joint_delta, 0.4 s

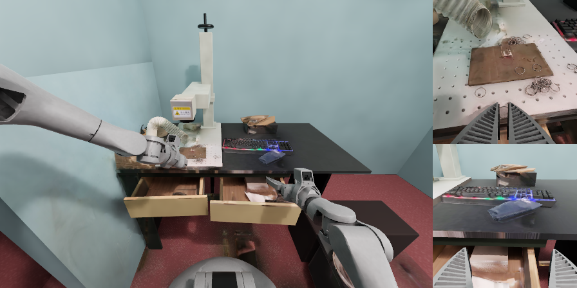R joints -92 -2 6 -137 2 -49 5, 423 -270 9, 91 0 -41, 0 -100 0, 119. L joints -45 44 151 -110 -126 -9 30, 534 197 17, 71 -11 -70, -15 -99 0, 12. Base. Camera -121 26 510, 87 0 -50, 0 -100 0

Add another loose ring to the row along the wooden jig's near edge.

L480506500491493515502496 B500500500
